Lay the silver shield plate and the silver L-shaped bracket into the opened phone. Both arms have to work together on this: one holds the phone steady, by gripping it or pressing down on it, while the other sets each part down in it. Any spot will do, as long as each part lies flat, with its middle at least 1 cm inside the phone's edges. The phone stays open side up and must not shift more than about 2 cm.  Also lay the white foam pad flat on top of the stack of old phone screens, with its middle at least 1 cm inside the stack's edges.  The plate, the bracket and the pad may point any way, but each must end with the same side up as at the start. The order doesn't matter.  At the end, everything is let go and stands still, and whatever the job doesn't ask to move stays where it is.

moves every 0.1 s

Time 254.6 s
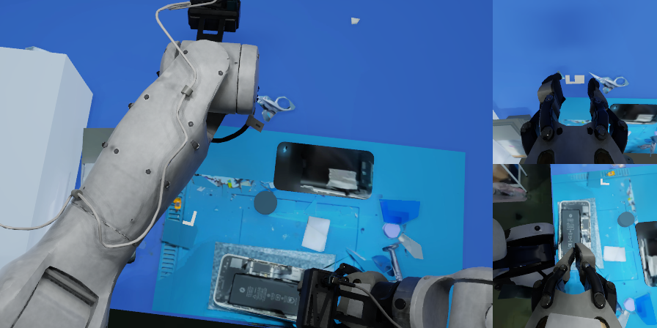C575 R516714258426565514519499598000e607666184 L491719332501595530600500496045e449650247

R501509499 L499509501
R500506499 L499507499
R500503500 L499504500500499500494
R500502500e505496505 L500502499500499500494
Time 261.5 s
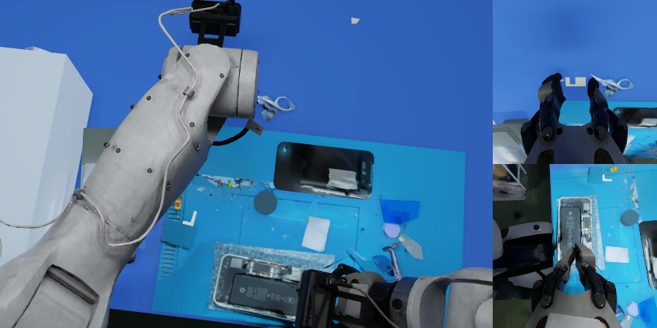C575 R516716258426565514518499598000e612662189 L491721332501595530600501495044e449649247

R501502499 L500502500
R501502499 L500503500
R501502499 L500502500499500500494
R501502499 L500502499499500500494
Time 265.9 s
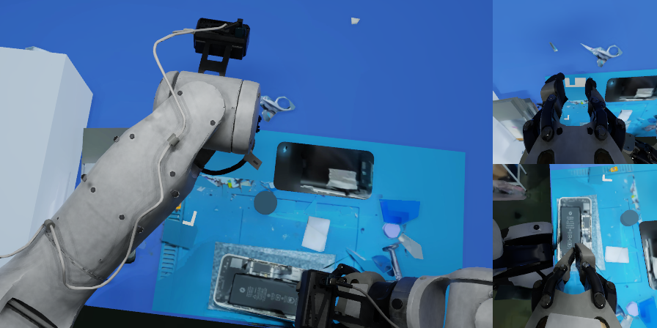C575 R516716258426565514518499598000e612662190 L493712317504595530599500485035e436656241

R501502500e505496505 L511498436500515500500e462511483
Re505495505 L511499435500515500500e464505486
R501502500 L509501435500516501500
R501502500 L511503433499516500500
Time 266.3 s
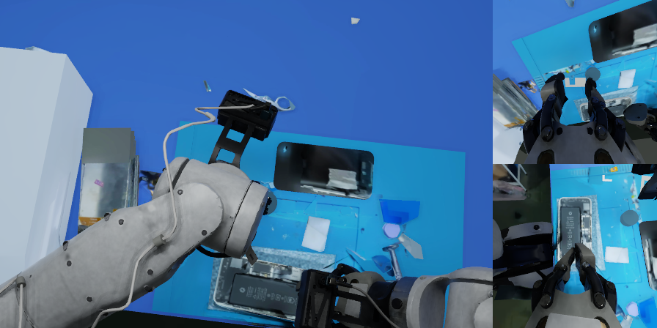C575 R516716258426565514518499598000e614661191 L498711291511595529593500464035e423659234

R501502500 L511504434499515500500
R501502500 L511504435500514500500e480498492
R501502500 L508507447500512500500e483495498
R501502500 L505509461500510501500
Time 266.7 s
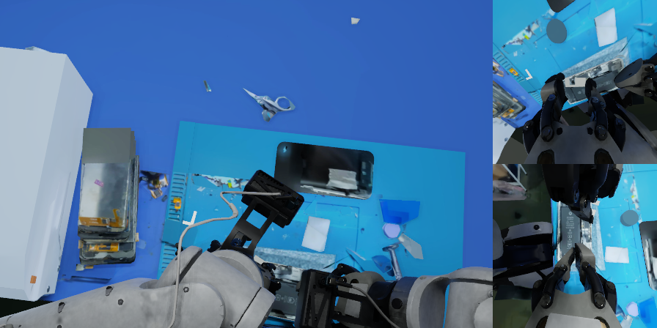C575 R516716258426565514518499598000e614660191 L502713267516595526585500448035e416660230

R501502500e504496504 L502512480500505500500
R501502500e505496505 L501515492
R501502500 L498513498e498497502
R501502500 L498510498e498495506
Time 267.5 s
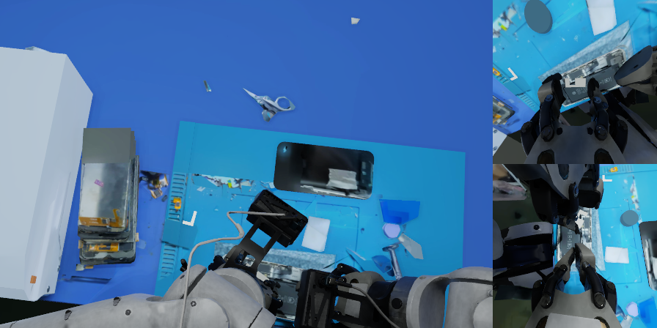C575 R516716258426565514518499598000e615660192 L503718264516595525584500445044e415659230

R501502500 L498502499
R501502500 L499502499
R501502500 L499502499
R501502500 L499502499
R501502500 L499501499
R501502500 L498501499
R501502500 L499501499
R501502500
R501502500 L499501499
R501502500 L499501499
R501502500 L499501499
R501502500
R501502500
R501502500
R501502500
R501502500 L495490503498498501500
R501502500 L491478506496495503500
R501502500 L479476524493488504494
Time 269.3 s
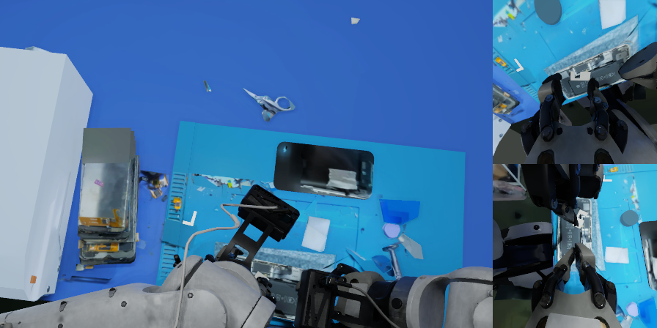C575 R516716258425565514518499598000e615660192 L499715264511598519587500451043e415656234

R501502500 L468482535489483506494
R501502500 L457492545488481507488e489460531
R501502500 L455498547489483507488
R501502500 L466506535494489504489
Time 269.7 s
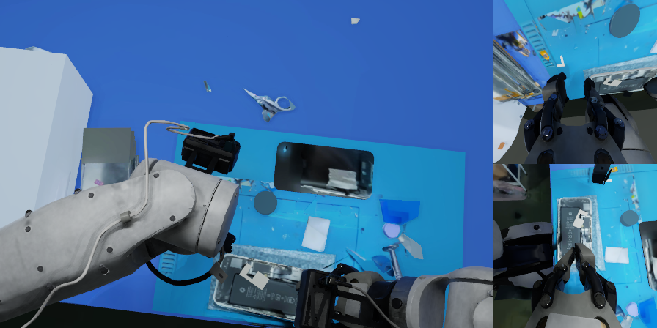C575 R516716258425565514518499598000e615660192 L483713278500600502596501473028e412644243

R501502500 L479510525499495501495
R501502500 L492507510e497493503
R501502500 L498501504e498492505
R501502500 L500498504
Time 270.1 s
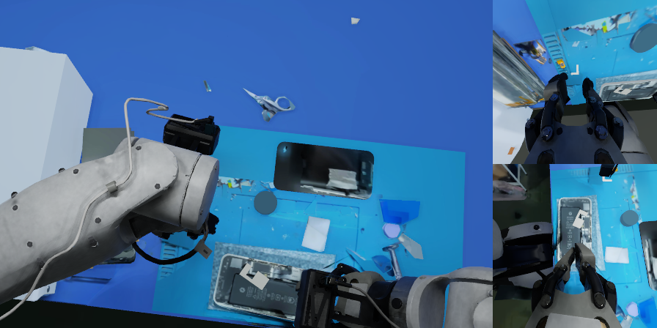C575 R516716258425565514518499598000e615660192 L479716282499600500597501475025e410642244

R501502500 L501498503
R501502500 L502498502
R501502500 L502498502
R501502500 L502498502
R501502500 L502498502
R501502500 L502498502
R501502500 L502499502
R501502500 L501499502
R501502500
R501502500
R501502500 L500506501500497500500
R501502500 L499512500500494500500
R501502500 L499514498500496500500
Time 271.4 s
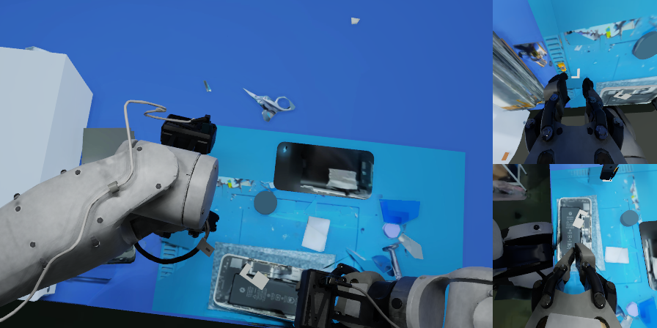C575 R516716258425565514518499598000e615660192 L478718283499600501598501480025e411643244

R501502500 L500512499e501496503
R501502500 L501509499e501492506
R501502500 L497506501
R501502500 L498504501500500501494
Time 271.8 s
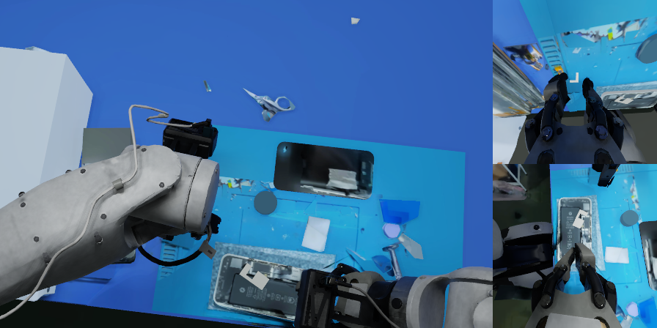C575 R516716258425565514518499598000e615660192 L479721283500600501598501480024e411642245

R501502500 L498504500500500501494
R501502500 L498503499500500500488
R501502500 L499503498499500500489
R501502500 L500503497499500500491
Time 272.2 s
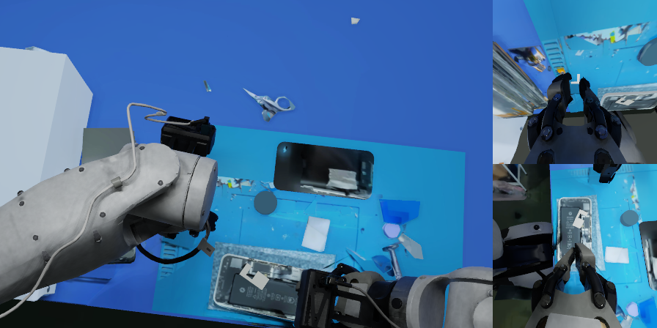C575 R516716258425565514518499598000e615660192 L479721283499600502598501481013e411642245

R501502500 L500503497499500500493
R501502500 L500503497499501500495
R501502500 L500503497499501500495
R501502500 L500494496499501500504
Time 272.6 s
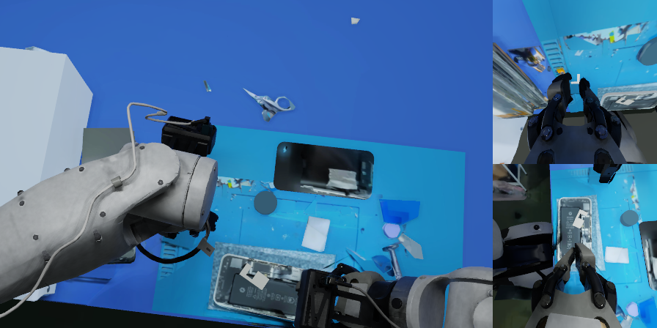C575 R516716258425565514518499598000e615660192 L479721283500600501598501480013e411641245

R501502500 L501484496
R501502500 L503479497500504500500
R501502500 L505480496501507500500e498479511
R501502500 L504489497500505500500e499484509
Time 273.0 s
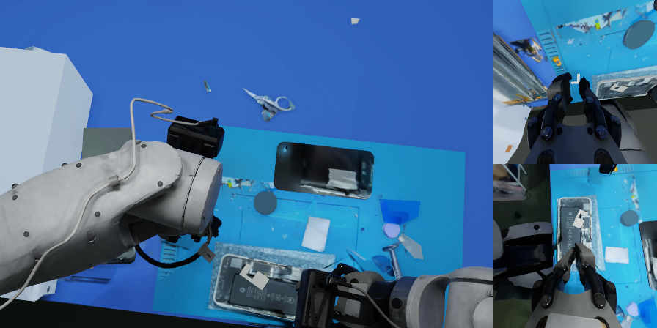C575 R516716258425565514518499598000e615660192 L480714281500600500597500474013e410637247

R501502500 L499496501
R501502500
R501502500
R501502500
R501502500
R501502500
R501502500
R501502500
R501502500
R501502500
R501502500
R501502500
R501502500 L507500489500505500500
R501502500 L513499479500511500500
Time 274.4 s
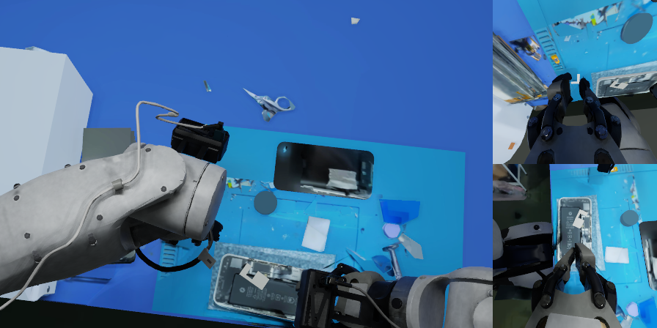C575 R516716258425565514518499598000e615660192 L481713278499600500595501469013e410635248

R501502500 L522499464500519500500
R501502500 L528499455501523500500e513491511
R501502500 L527501456500522500500e516490512
R501502500 L521502465501519501500
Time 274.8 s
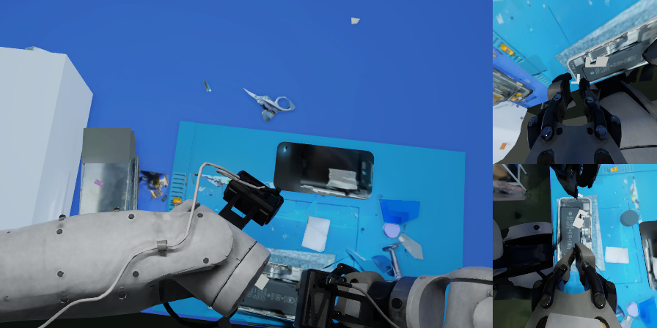C575 R516716258425565514518499598000e615660192 L491713262499600501582501443013e415633251

R501502500 L512509480501511500500
R501502500 L506516491500505500500
R501502500 L501515498
R501502500 L501510499e504498502
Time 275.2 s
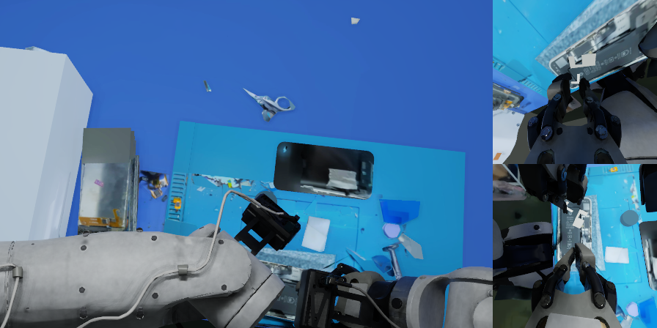C575 R516716258425565514518499598000e615660192 L494718258500600501577501437013e418635252

R501502500 L501505501500500500514e502495503
R501502500 L499502501500500500509
R501502500 L498502501500499500505
R501502500 L498502501
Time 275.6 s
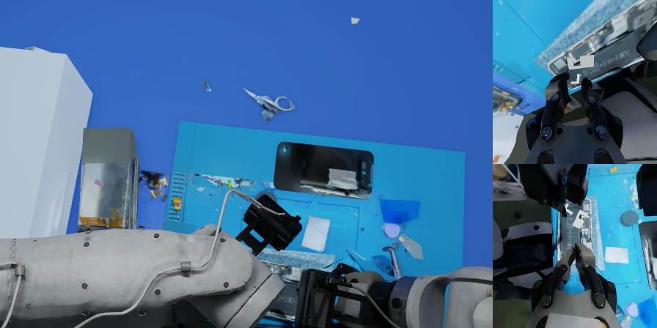C575 R516716258425565514518499598000e615660192 L494718258500600501577500436021e418634252

R501502500 L498502501
R501502500 L499502501
R501501500 L499501501
R501500500 L499500501
hold
Re504496503
Re504496502
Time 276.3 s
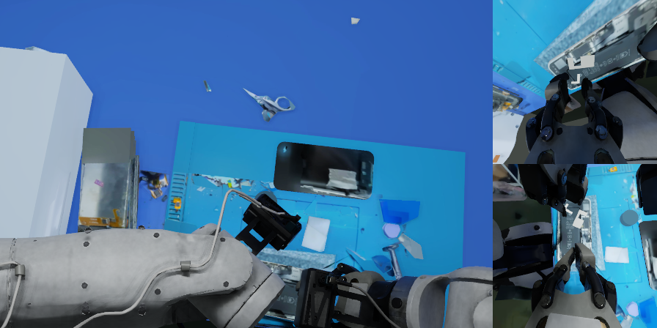C575 R516716258426565514518499598000e615659193 L494718258500600501577500437021e418634252

hold
hold
hold
R508490499501500500540 L503491503500498500500
R514479499501500500540 L507482505500496500500
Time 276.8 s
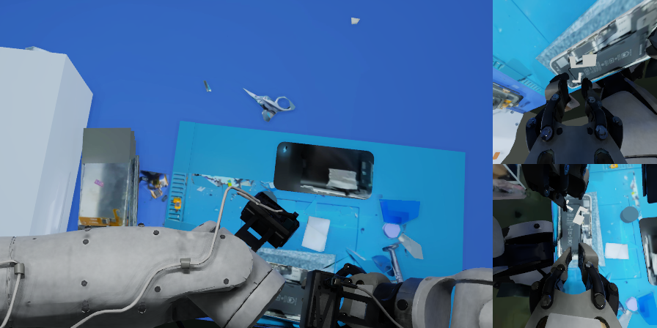C575 R518714257426566514518499598021e618655193 L494717258499600500579501439021e419633253

R531473502501500501529 L524479516501490499520
R546473504501500501509 L538482524501484499520
R556478506 L547490531501481499512e546498511
R557478505 L550496533501480499500e551504505
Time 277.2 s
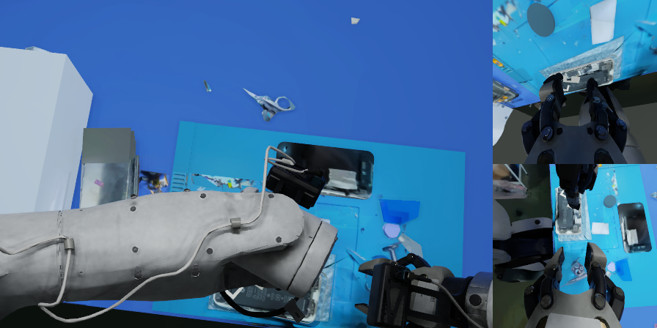C575 R537704259425565515519499598040e629635194 L509711269499600501591501460041e432633256

R545485503 L545502532501483500500
R532491501 L543507526499486499500
R514496497 L532510515498491499500
R506501495498498498500 L520510511500497500500
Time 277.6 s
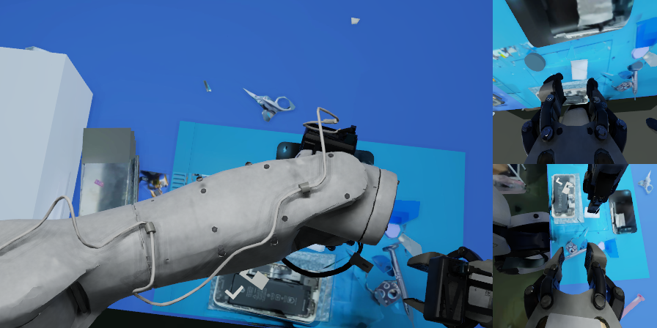C575 R549701260426566515518499598040e634609204 L523714279499600501597501475041e448638254

R497498498 L509506505
R497497501 L504501500
R496497501 L502499500
R496497501 L502499499
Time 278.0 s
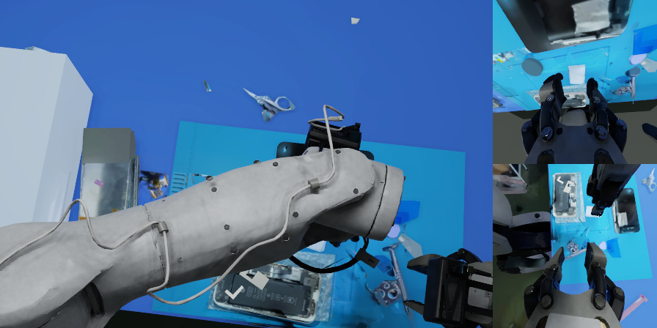C575 R549702260426566514518499598040e634609204 L524715280498600501597502476041e451638254

R497496501 L503499499
R497496501 L503499499
R497497501 L502499499
R496496501 L502499500
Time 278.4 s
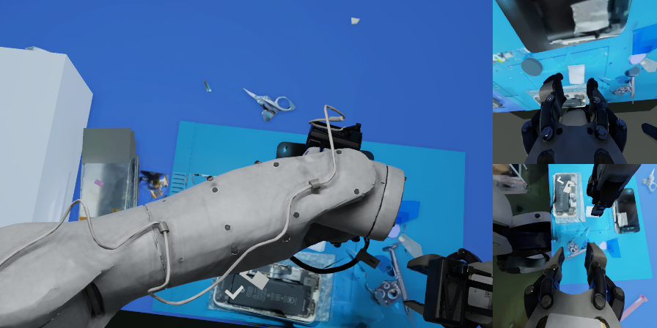C575 R549702260426566514518499598040e634609204 L524715280499600501597502476041e451638254

R497496501 L502499500
R497497501 L502499500
R496496501 L502499499
R496496501 L502499499
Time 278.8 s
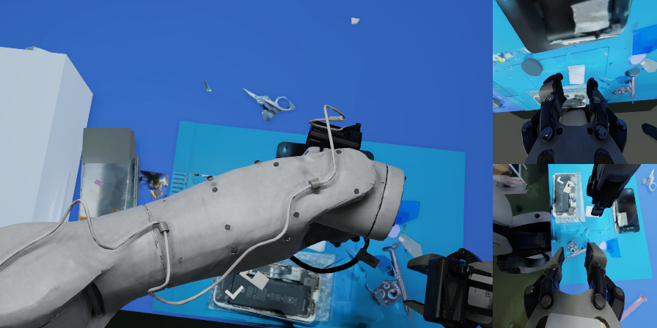C575 R549702260426566514518500598040e634609204 L524715280499600501597502476041e451638254

R497497500 L502499499
R496496501
R496496501
R496496501
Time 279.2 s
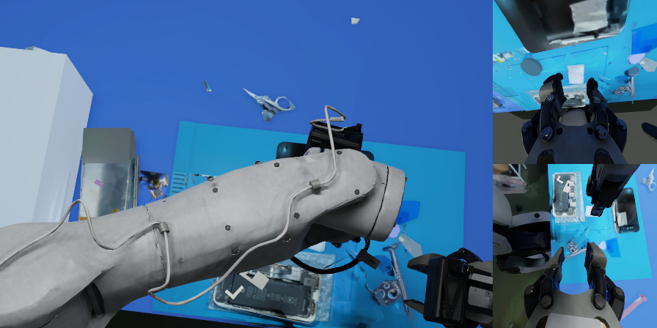C575 R549702260427566514518499598040e634609204 L525715280499600501597501475041e451638254

R496496500
R496496500
R496496501
R496496501
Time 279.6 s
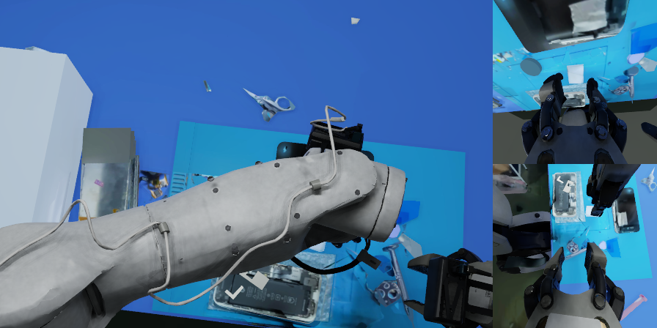C575 R549702260427566514518499598040e634609204 L525715280499600501597501475041e451638254

R496496500
R496497500
R496496501
R496496501
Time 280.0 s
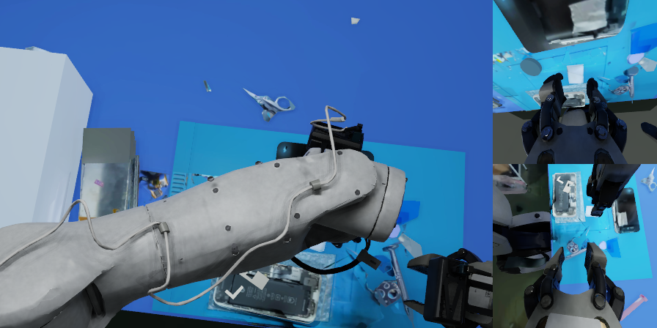C575 R549702260426566514518499598040e634609204 L525715280499600501597501475041e451638254

R496496500
R496496500
R496496501
R496496501
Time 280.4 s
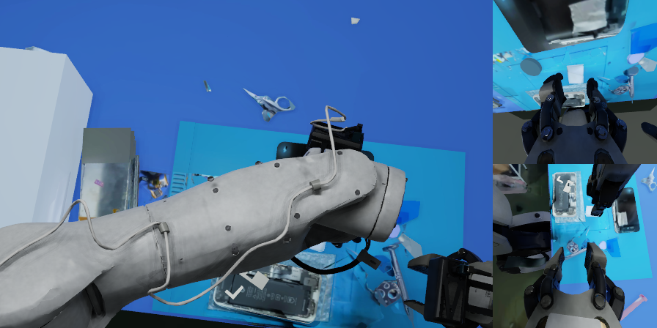C575 R549702260427566514518499598040e634609204 L525715280499600501597501475041e451638254

R496496501
R496496500
R496497500
R496496501
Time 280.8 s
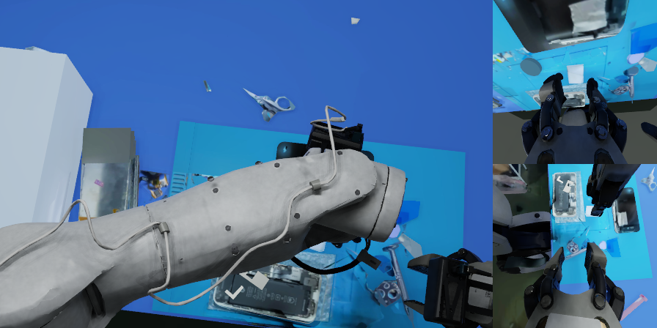C575 R549702260426566514518499598040e634609204 L525715280499600501597501475041e451638254

R496496501
R496496500
R496497500
R496496500
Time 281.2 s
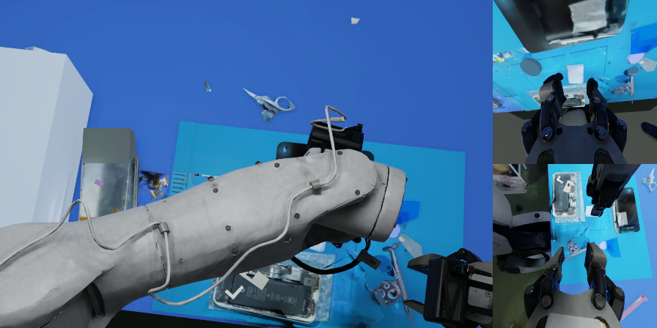C575 R549702260427566514518499598040e634609204 L525715280499600501597501475041e451638254

R496496501
R496496501
R496496501
R497497500
R497497500
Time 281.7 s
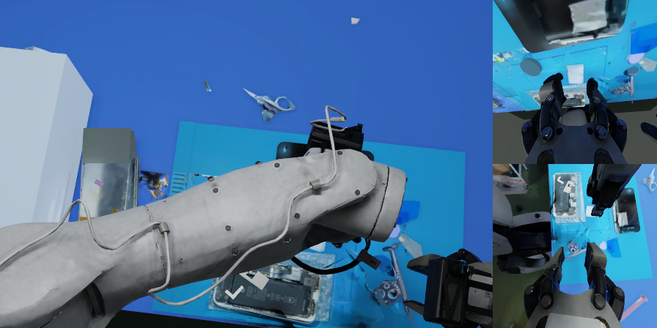C575 R549702259426566514518500598040e634609204 L525715280499600501597501475041e451638254

R496496501
R496496502
R496496501
R496496500
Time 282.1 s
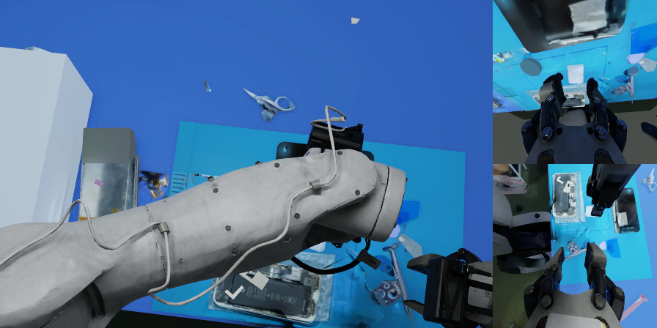C575 R549702260427566514518500598040e634609204 L525715280499600501597501475041e451638254

R497496500
R496496501
R496496501
R496496501
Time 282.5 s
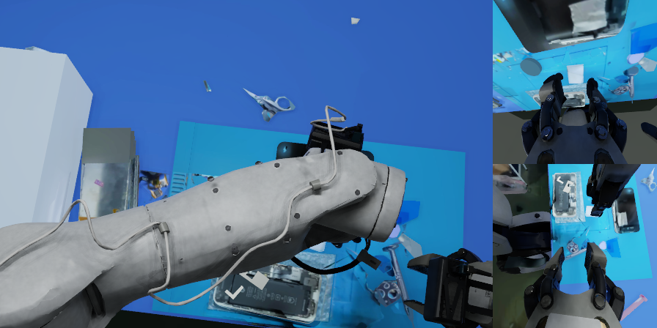C575 R549702260426566514518499598040e634609204 L525715280499600501597501475041e451638254

R496496500
R496496500
R496496501
R496496501
